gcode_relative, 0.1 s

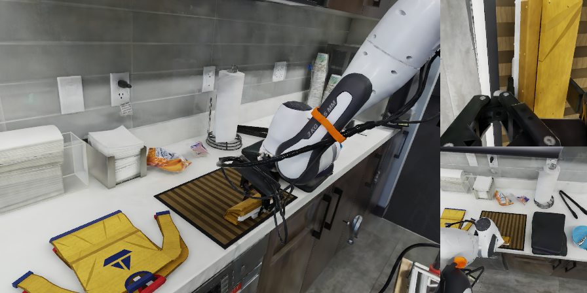R 508 -49 22, 20 -3 -98, 97 -12 21, 59. Camera 181 638 538, 52 -75 -41, -79 -60 11

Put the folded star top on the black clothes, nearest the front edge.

G91 G1 X0.0 Y0.0 Z0.0 A0.0 B0.0 C0.0 S18.6
